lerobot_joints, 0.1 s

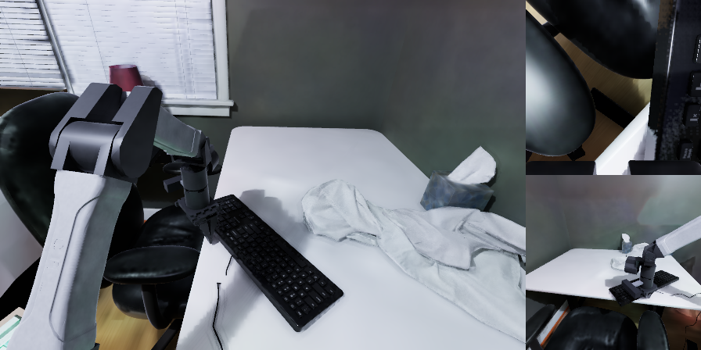R joints 11 131 94 -52 0 -49, 398 46 19, 1 0 -100, 87 -49 1, 0. Camera -14 -252 507, 80 31 -51, 37 -93 3
{"j1.pos": 11.3, "j2.pos": 131.2, "j3.pos": 94.1, "j4.pos": -52.2, "j5.pos": 0.2, "j6.pos": -49.3, "grip.pos": 0}

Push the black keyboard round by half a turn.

{"j1.pos": 11.2, "j2.pos": 131.9, "j3.pos": 93.5, "j4.pos": -50.9, "j5.pos": 0.2, "j6.pos": -49.7, "grip.pos": 0}
